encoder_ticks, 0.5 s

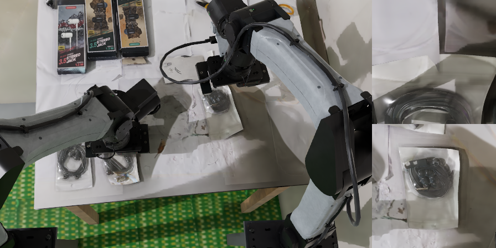R joints 24 110 91 -71 0 13, 328 -167 115, 0 0 -100, 19 -98 0, 97. L joints -48 108 65 -48 0 -51, 214 75 14, -1 1 -100, 6 -100 -1, 89. Camera 2 -5 849, 31 -9 -95, -3 -100 8
2316,3294,3078,1236,2044,2191,97,1507,3280,2789,1503,2049,1464,89

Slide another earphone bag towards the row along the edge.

2321,3348,2966,1397,2051,2202,97,1516,3219,2874,1359,2048,1475,90
